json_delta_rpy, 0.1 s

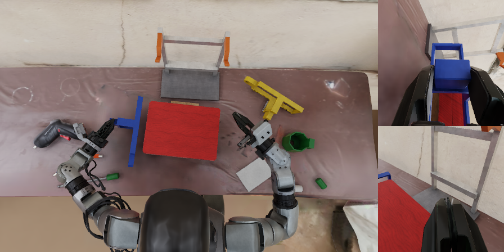R 310 -148 219, 73 67 -11, 68 -74 2, 0. L 296 261 98, 84 -54 -12, -1 -23 97, 32. Camera 158 2 860, 17 -1 -98, 4 -100 2

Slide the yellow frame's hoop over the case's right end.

{"left": {"position": {"x": 0.4, "y": -2.6, "z": -0.4}, "rotation": {"roll": 0.0, "pitch": -0.1, "yaw": -0.1}, "grip": 0.00}}
